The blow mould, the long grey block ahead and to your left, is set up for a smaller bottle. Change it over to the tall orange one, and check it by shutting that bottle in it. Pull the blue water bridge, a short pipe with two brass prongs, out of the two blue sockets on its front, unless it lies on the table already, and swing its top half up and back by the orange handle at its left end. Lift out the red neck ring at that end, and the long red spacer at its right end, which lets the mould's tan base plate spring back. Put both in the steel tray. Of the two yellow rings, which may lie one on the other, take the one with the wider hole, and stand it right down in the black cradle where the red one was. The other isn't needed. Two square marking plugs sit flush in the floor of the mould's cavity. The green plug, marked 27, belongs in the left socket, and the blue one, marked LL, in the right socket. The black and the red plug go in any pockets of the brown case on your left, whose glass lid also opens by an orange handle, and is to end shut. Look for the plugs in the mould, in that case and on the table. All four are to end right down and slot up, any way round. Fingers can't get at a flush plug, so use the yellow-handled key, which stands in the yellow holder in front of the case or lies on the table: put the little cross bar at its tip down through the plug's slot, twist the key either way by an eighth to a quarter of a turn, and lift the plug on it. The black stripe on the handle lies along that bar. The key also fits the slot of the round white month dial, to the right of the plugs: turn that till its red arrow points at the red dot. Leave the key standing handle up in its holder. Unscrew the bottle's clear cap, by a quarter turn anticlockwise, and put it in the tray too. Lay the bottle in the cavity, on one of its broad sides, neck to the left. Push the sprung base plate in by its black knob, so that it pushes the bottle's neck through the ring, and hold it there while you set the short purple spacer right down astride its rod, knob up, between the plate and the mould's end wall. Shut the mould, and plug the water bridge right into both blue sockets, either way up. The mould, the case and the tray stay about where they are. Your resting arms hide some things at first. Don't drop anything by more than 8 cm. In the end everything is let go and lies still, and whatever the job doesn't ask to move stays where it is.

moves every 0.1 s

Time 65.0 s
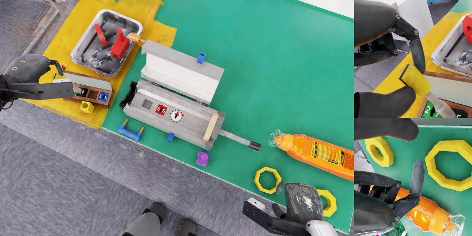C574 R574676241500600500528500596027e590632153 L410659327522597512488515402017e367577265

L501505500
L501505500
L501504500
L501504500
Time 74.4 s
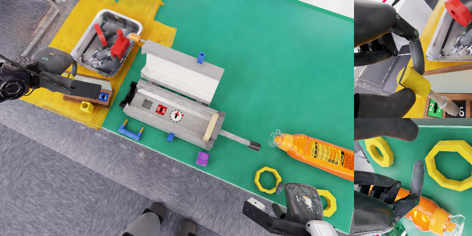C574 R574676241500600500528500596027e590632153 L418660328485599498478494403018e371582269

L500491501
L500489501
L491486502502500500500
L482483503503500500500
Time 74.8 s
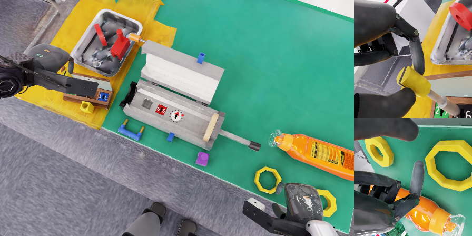C574 R574676241500600500528500596027e590632153 L416655328485599499478496403018e370579268

L476495502504499500500
L475509501504499500500
L483511498
L493504499
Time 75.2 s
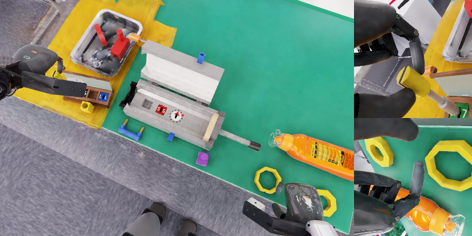C574 R574676241500600500528500596027e590632153 L409657329486599503479500402018e368576266

hold
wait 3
L500500499501500500500
L500501497503500500500
L500503497
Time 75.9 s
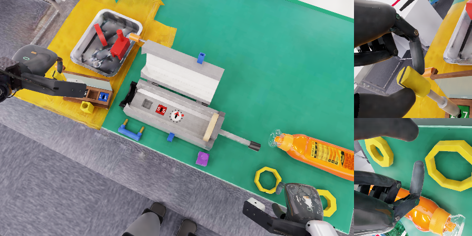C574 R574676241500600500528500596027e590632153 L409657328486599505479502402018e368576266

L500504498
L501504499
L501504499
L500504499
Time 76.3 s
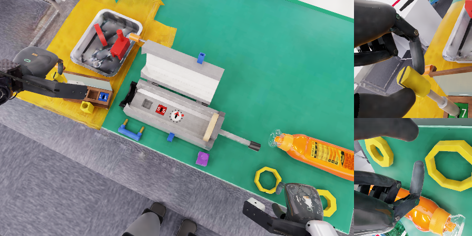C574 R574676241500600500528500596027e590632153 L408658328486599506479502402018e368576266

L501503500
L501504500
L501504500
L501504500
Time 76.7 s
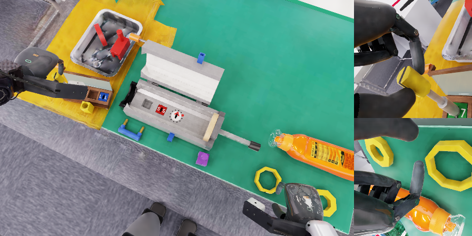C574 R574676241500600500528500596027e590632153 L408659328485599506479502402018e368577266

L501503500
L501503500
L501504500
L501504500
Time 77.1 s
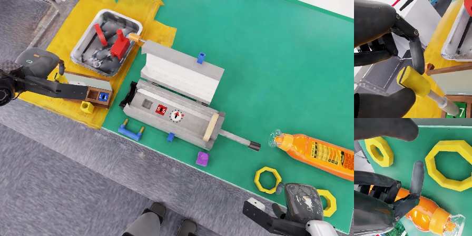C574 R574676241500600500528500596027e590632153 L408660329485599506479502402018e368578267

L501504500
L501502500
L500500500
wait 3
L500500500500510500500
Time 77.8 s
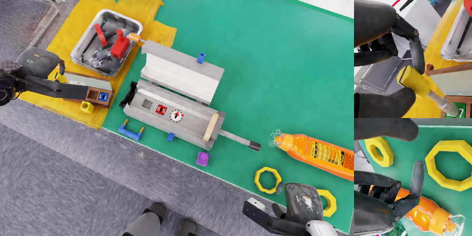C574 R574676241500600500528500596027e590632153 L408660329486599506476503403017e369578267

L500500499500521500500
L498500500500524500500
L498500500500523500500
L498500501500523500500
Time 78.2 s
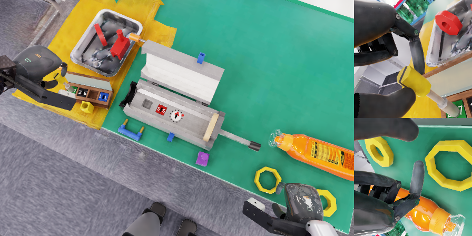C574 R574676241500600500528500596027e590632153 L408660328489599510444502417017e369578267

L499501501501523500500
L499501502501523500500
L500500502500523500500
L500500502500523500500
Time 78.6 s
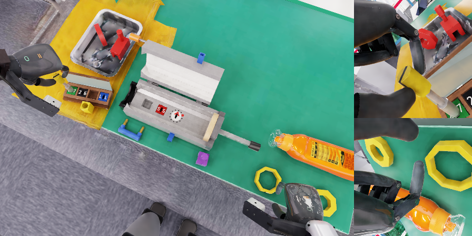C574 R574676241500600500528500596027e590632153 L408660328493599513418502443017e370581268

L500500502501524500500
L500498502501513500500
L501496502
L501492501
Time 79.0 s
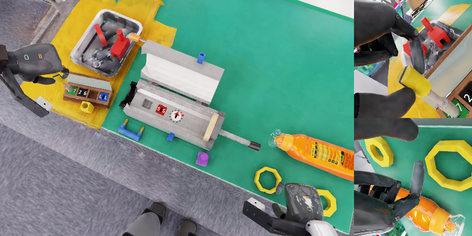C574 R574676241500600500528500596027e590632153 L408660328495599514410502456017e371583270

L500489502
L500486502
L501484501
L512483499500501500500
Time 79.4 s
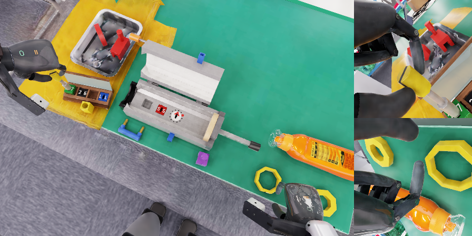C574 R574676241500600500528500596027e590632153 L408655328495599514410502456017e370581269

L523482497500502500500
L542486495502504499500
L554492492502506499500
L562495489501507498500
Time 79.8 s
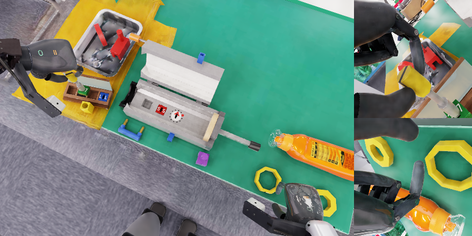C574 R574676241500600500528500596026e590632153 L425651325495599514408501461017e372581270

L563494490501506498500
L564494490501506498500
L565494490501506497500
L565493490501506497500
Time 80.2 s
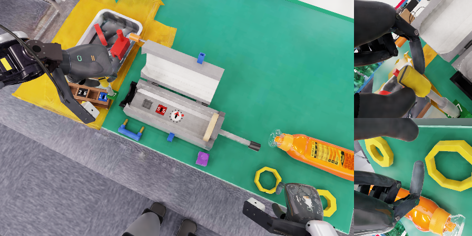C574 R574676241500600500528500596026e590632153 L449650321497599515405502468017e379590276

L564493489501507498500
L560496490501506498500
L556499490501506498500
L536512493500504498500
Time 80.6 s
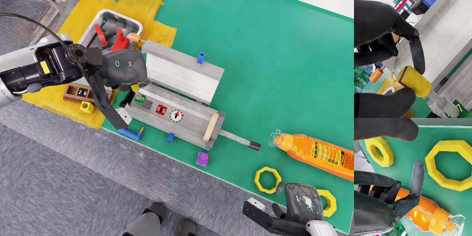C574 R574676241500600500528500596026e590632153 L469649317499599515403503474017e390597283

L518523497
L505518499
L503506498
hold
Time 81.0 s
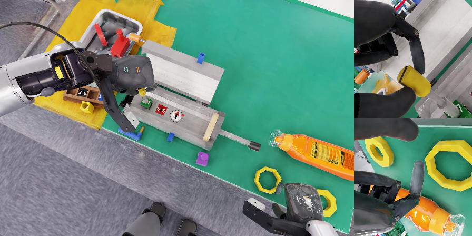C574 R574676241500600500528500596026e590632153 L473655317500599515403504476017e394601283

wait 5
L499500499
L499501498501500499500
L499503499
L498504500
L498504500
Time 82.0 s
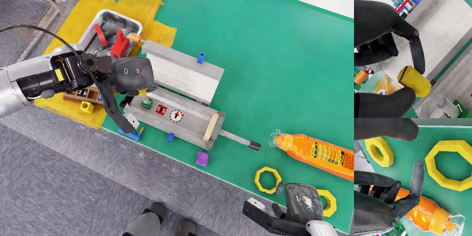C574 R574676241500600500528500596026e590632153 L473656316501599516403505476017e393602283

L499504499
L500504499
L500504500
L500504500
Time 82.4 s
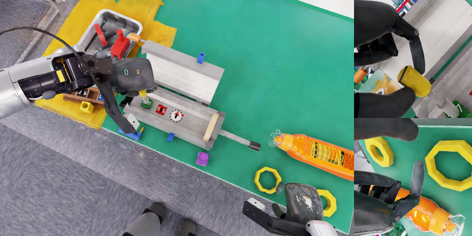C574 R574676241500600500528500596026e590632153 L473658317501599516403505475017e394602283

L500504500
L500504499
L500504499
L500504499
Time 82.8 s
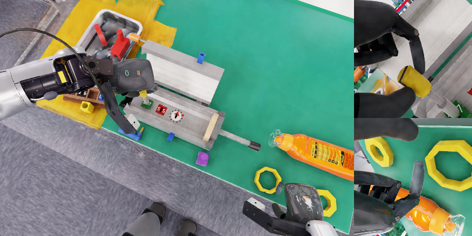C574 R574676241500600500528500596026e590632153 L474659317501599516403505475017e394603283

L500504499
L499504499
L499504500
L500505500
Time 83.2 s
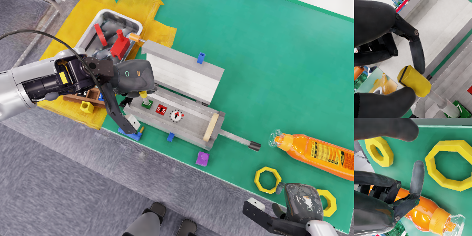C574 R574676241500600500528500596026e590632153 L473660317501599517403505475017e394603282

L500504499
L500504498
L500504499
L500503499
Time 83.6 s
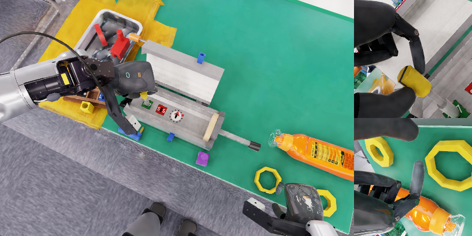C574 R574676241500600500528500596026e590632153 L474662317501599516403505475017e395604282

hold
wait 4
L499501499500492500500
L500501499500483500500
L499501499500480500500
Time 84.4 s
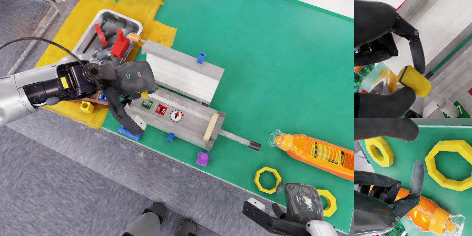C574 R574676241500600500528500596026e590632153 L474662317499599517408506460017e394605281

L500501499500479500500
L500501499500480501500
L500501499500480501500
L500501499500479500500
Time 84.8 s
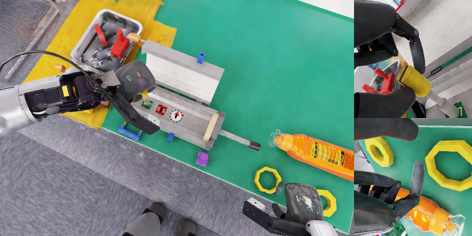C574 R574676241500600500528500596026e590632153 L474662317494599516425506434017e394610278

L500501499499480500500
L500501499499480500500
L500501499500479500500e512525483
L501501499500480500500e527550459
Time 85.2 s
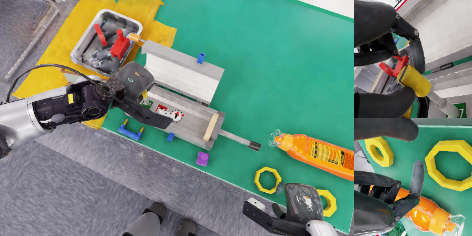C574 R574676241500600500528500596026e590632153 L474662317489599513445505417017e397616274

L502501498500479499500
L502501496498486498500
L503499496498496498500
L502496499e510508491
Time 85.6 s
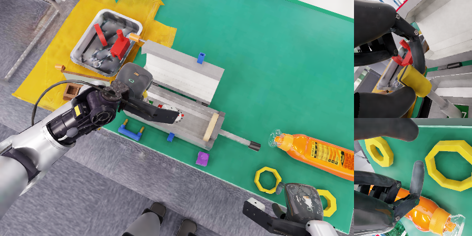C574 R574676241500600500528500596026e590632153 L474661317487598512461506408017e408631260

L502494499e513509489
L502492499
L502489499
L502488499
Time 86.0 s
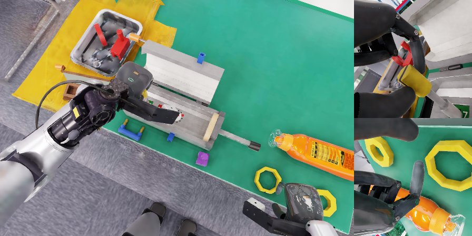C574 R574676241500600500528500596026e590632153 L474659316487599510461505408017e412633257

L501487502e514506494
L501491502e513506493
L503497499
hold
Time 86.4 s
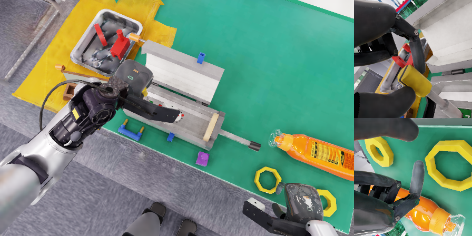C574 R574676241500600500528500596026e590632153 L475656316488599511461505408017e415635256

L499498501
L499498501
L500498501
L500498501
L500498501
L500498502
L500498501
L500498501
L500498501
L500499501
L500499501
L500499501
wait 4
L505494498
L510489496501500500500
L523494490503500500500
L532502485505500501500e532510483
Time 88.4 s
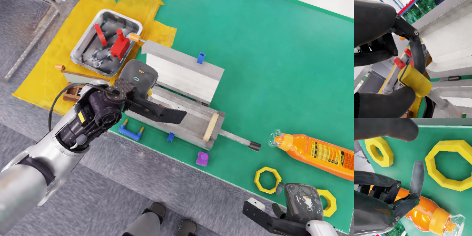C574 R574676241500600500528500596026e590632153 L480654315486598515462509408017e420636255

L528510485e527509480
L519517487499501500500
L507512494
L502505496
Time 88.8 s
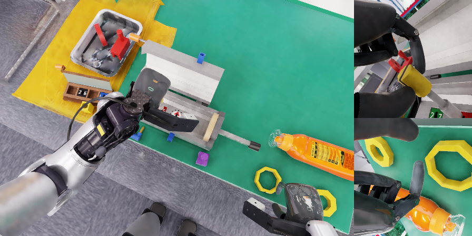C574 R574676241500600500528500596026e590632153 L487657311486598517461510408017e426638250

hold
L500502499
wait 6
L499501498
L498502498
L499503498
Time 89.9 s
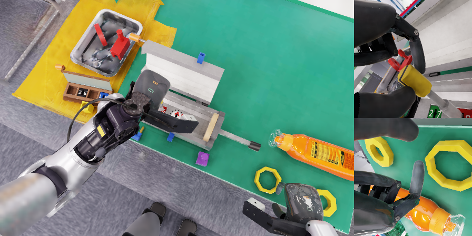C574 R574676241500600500528500596026e590632153 L487658311486598516461510408017e426638249

L499504499e504503490
L499504500e505503490
L501505498
L500504500
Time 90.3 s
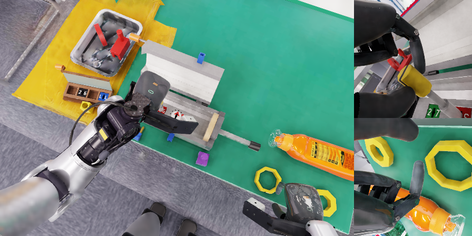C574 R574676241500600500528500596026e590632153 L487660311486598517461510408017e427639247

L499503500
L499503500
L500503500
L499504501
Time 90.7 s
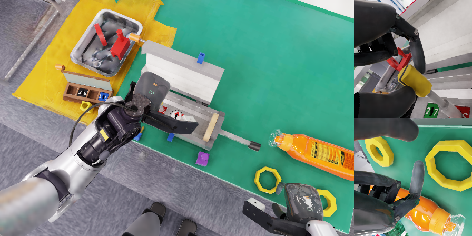C574 R574676241500600500528500596026e590632153 L487661311486598516461510408017e427639247

L499504500
L499503500
L499503500
L499502500
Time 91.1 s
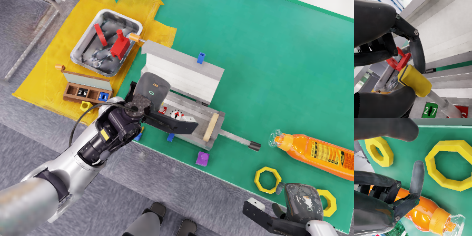C574 R574676241500600500528500596026e590632153 L487662311486598517461510408017e427639247

L499502500
L499502500
L499502500
L499502500
L500500500
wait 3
